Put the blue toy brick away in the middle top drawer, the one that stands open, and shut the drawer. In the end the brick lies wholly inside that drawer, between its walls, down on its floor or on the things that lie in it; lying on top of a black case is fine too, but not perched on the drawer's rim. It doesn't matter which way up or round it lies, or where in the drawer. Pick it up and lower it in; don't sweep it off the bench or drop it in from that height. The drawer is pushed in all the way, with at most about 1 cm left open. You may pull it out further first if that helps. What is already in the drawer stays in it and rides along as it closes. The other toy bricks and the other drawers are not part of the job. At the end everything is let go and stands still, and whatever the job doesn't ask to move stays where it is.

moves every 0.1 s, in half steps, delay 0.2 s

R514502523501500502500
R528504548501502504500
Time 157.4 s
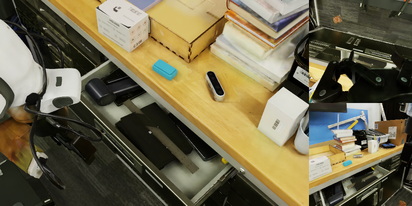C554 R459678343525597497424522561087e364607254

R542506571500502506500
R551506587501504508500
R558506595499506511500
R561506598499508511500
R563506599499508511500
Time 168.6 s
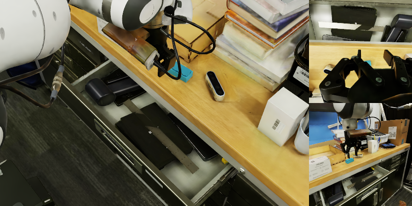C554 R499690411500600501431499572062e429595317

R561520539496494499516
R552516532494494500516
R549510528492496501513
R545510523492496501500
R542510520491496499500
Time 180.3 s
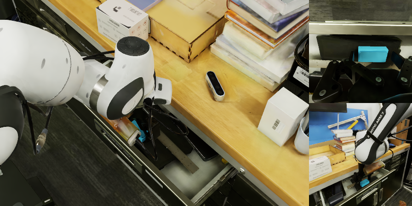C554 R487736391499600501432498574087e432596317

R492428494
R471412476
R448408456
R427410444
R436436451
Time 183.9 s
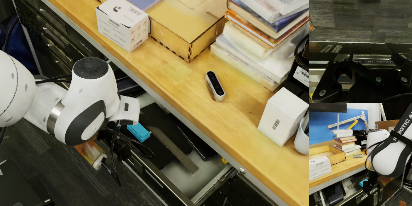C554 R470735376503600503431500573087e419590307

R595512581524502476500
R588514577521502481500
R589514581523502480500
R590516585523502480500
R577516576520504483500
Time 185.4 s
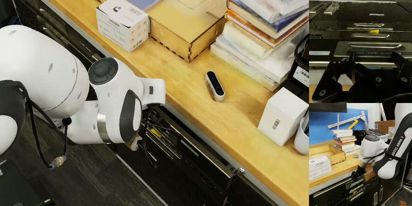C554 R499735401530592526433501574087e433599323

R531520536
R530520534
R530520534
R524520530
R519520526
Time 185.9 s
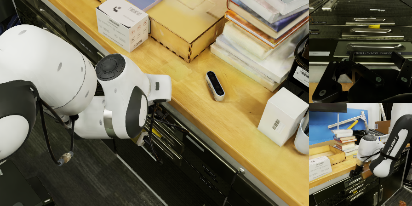C554 R503735405531591527433501574087e435601324

R515520520
R515520520
R492500501
R471478482
R446452456
R422428435
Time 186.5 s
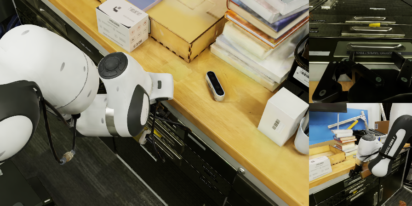C554 R504735406531591527433501574087e435600324

R430438440
R447458454
R467480471
R480498483
R487506492
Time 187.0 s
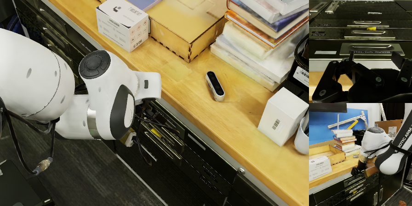C554 R496725399531591528433500574087e428594315

R491508497
R493506498
R493506498
R493506498
R493506498
R493506498
R493506498
R494506500
R496504499
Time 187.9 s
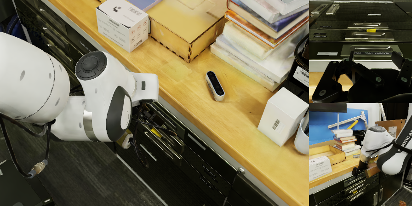C554 R495725398531591528433500574087e427593313

hold
hold
hold
hold
hold
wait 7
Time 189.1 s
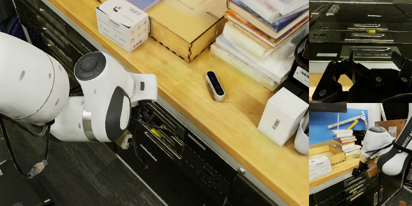C554 R494725398530591527432500574087e427593313

hold
hold
hold
hold
hold
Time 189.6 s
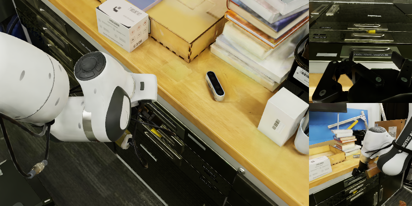C554 R494725398530591527432500573087e427593313

done
